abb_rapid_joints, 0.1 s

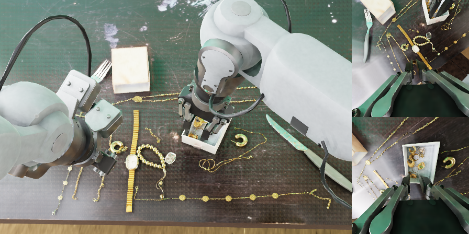R joints 8 75 -39 59 157 -17 83, 608 -20 16, 2 15 -99, -54 -83 -13, 26. L joints -59 -62 121 -96 -121 25 0, 546 134 55, 26 -22 -94, -64 -77 0, 9. Camera 106 69 885, 53 -6 -85, -11 -99 0
T_ROB_R: MoveAbsJ [7.7,74.9,-39.5,58.7,157.5,-16.8,83.4], vmax, fine, tool0;
T_ROB_R: g_MoveTo 26.1;
T_ROB_L: MoveAbsJ [-59.3,-62.3,120.9,-96.3,-121.5,24.6,0.0], vmax, fine, tool0;
T_ROB_L: g_MoveTo 8.8;

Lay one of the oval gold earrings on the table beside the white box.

T_ROB_R: MoveAbsJ [7.5,75.1,-39.5,58.4,157.3,-16.9,83.1], vmax, fine, tool0;
T_ROB_R: g_MoveTo 24.9;
T_ROB_L: g_MoveTo 2.3;
